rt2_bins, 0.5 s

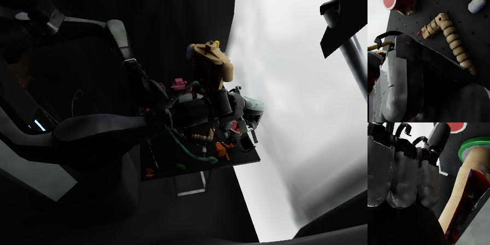R 606 -208 120, -30 45 -84, -90 -43 9, 52, tips 50 118 76, 54 42 81, 28 80 14, 41 79 -2, 54 79 -14. L 525 -114 163, 86 50 7, 11 -6 -99, 34, tips 39 -104 74, 39 -43 77, 23 -73 15, 37 -72 0, 52 -72 -12. Camera 352 -564 630, 14 64 -76, 97 -23 -2

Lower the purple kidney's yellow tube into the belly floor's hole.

0 128 128 128 128 128 128 102 128 128 128 128 128 128 128 128 128 128 128 128 128 128 128 133 154 128 136 139 155 210 128 128 128 128 128 128 128 128 128 128 128 128 128 128 128
